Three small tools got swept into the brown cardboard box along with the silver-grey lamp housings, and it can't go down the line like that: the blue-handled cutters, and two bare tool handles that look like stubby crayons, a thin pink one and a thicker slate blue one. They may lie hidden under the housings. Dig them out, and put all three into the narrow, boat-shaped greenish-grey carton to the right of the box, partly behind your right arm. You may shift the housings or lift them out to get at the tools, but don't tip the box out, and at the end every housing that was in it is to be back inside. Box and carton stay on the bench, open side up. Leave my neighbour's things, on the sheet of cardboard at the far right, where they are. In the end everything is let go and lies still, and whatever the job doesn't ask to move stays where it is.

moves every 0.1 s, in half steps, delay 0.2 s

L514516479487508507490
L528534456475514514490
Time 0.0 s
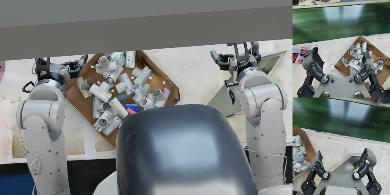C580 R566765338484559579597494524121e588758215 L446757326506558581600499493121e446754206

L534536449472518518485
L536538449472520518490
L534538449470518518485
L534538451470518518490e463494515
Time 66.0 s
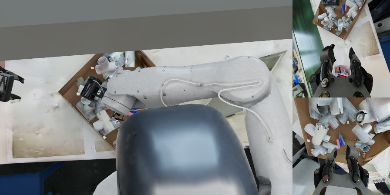C580 R483796296493599508541496591030e560698290 L412758302566575506476528407042e391662240

R496562500
R498560500
R498538498
R498526498
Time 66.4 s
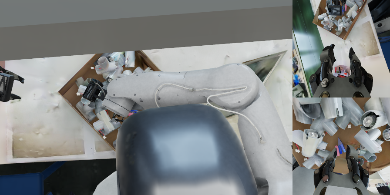C580 R482807297493599508541496591030e557704288 L412758302566575506476528407042e391662240

R496524500
R500520500
R500512498
R503506506500502500500
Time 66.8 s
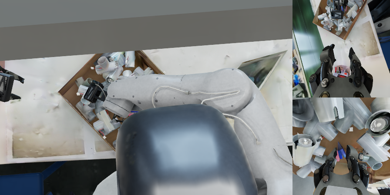C580 R482813297493599508542496591030e555708287 L412758302566575506476528407042e391662240

R511504511498506502500
R515502515498508502500e520510502
R515500515500508500500
R507500507
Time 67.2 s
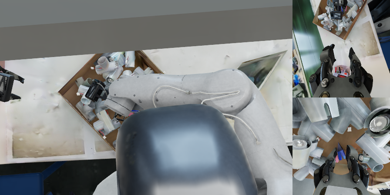C580 R484814299493599507544497590030e556709287 L412758302566575506476528407042e391662240

R508500499
R511500493
R509500493
R510500495500502502500
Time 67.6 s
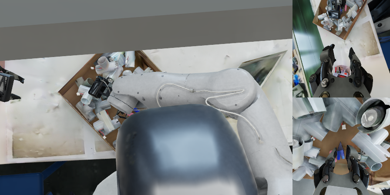C580 R486814299493599507546497589030e559710287 L412758302566575506476528407042e391662240

R513500493
R510500495
R502498496
hold
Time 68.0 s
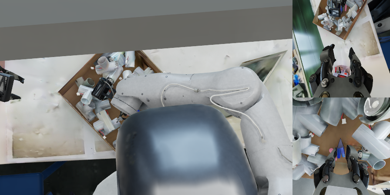C580 R488814298493599507547497588030e561710288 L412758302566575506476528407042e391662240

hold
hold
hold
R500500502500502500470
R500500502500502500470
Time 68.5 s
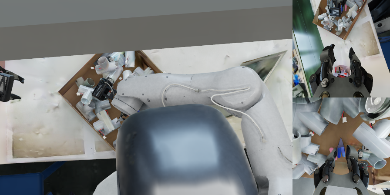C580 R488814298493599507547497588030e561709288 L412758302566575506476528407042e391662240

R500500500500500500475
R500500500500500500475
R500500500500500500475
R500490500
R502478498
R502442496
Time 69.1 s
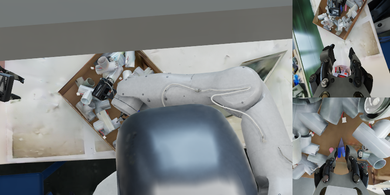C580 R488813298493599508547497588025e562708288 L412758302566575506476528407042e391662240

R504414494
R502398496
R504398496
R502438500
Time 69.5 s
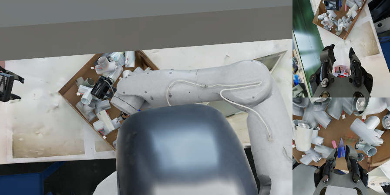C580 R489801297493599507548497588025e565702290 L412758302566575506476528407042e391662240

R500480504
hold
hold
hold
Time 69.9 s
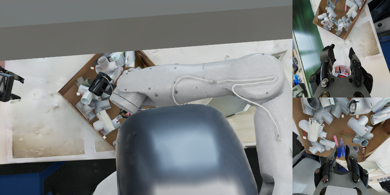C580 R489791297492599508548497588025e569696292 L412758302566575506476528407042e391662240

hold
R508502501e506500500
R525502512e522500502
R552504528500498500490e548498504
R579504543500496500490e572496502
R602506551500496500490e593496498
R622504550500496498490e607494489
